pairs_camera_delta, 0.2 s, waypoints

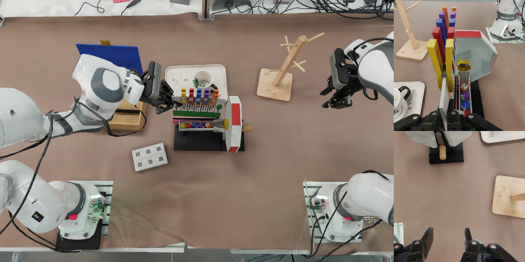R 447 -112 815, -21 36 91, 8 -92 39, 45. L -69 -101 861, 76 22 61, -1 94 -34, 4. Camera 1046, -1 -32 -95

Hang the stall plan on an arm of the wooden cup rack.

R: position x=+0 y=+0 z=+0 grip=-1 | L: position x=-1 y=-18 z=-67 rotation rx=+0.7 ry=+0.9 rz=+0.1 grip=-4
